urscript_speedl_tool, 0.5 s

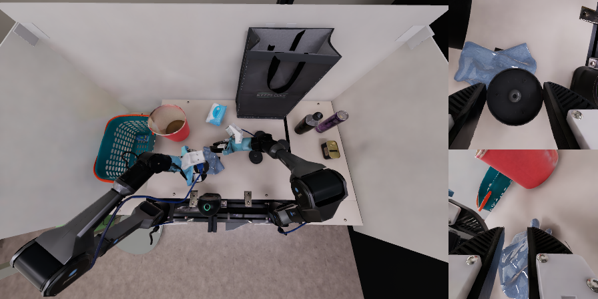R -51 594 189, -90 42 6, 37 69 62, 29. L -106 588 90, 47 88 7, 24 -5 -97, 72. Camera 690, 0 96 28, 100 0 0

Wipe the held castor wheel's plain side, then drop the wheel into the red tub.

speedl(in_tool([-0.010, 0.008, 0.002, -0.01, -0.02, -0.05]), a=5) # right
rq_move(179) # right
speedl(in_tool([-0.007, 0.002, 0.008, -0.01, -0.06, 0.05]), a=5) # left
rq_move(106) # left
